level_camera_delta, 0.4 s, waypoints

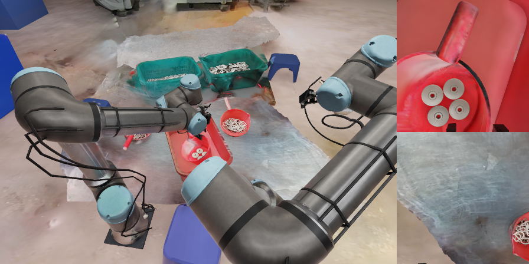R 437 455 585, 6 88 47, -99 0 13, 88. L 15 703 699, 16 98 8, 80 -17 58, 36. Camera 1024, 0 71 70, 100 0 0

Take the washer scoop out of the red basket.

L529574506503514501501
